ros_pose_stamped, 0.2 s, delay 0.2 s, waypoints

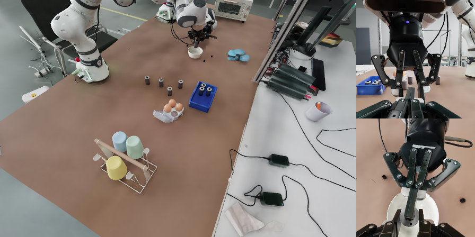R 467 50 124, -9 48 -87, 98 17 -1, 31. L 467 64 144, -3 -100 7, -100 3 -2, 0. Camera 832 -1083 769, -21 54 -82, 89 45 6
right_pose: {position: {x: 0.4666, y: 0.0499, z: 0.1244}, orientation: {x: -0.622, y: -0.741, z: -0.160, w: 0.196}}
right_gripper: {position: 0.0305}
left_pose: {position: {x: 0.4673, y: 0.0641, z: 0.1441}, orientation: {x: 0.467, y: -0.495, z: 0.516, w: 0.521}}
left_gripper: {position: 0.0002}

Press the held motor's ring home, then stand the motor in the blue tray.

right_pose: {position: {x: 0.4657, y: 0.0538, z: 0.1335}, orientation: {x: -0.620, y: -0.742, z: -0.166, w: 0.196}}
right_gripper: {position: 0.0000}
left_pose: {position: {x: 0.4627, y: 0.0674, z: 0.1264}, orientation: {x: 0.495, y: -0.511, z: 0.489, w: 0.504}}
left_gripper: {position: 0.0004}
